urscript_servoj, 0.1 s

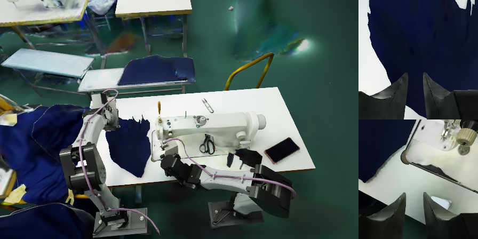R joints 63 79 38 2 24 30, 212 43 100, 69 44 -58, 43 -89 -15, 24. L joints 7 105 81 -38 3 4, 416 291 110, 47 0 -88, 3 -100 2, 21. Camera -97 -8 949, 54 -3 -84, -8 -100 -2
servoj([1.0944, 1.3873, 0.6582, 0.0436, 0.4247, 0.5190]) # right
rq_move(185) # right
servoj([0.1141, 1.8277, 1.4066, -0.6626, 0.0545, 0.0634]) # left
rq_move(194) # left

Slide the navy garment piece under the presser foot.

servoj([1.1166, 1.5155, 0.7573, 0.0597, 0.4106, 0.4675]) # right
rq_move(188) # right
servoj([0.1293, 1.9273, 1.4956, -0.7060, 0.0544, 0.1199]) # left
rq_move(197) # left
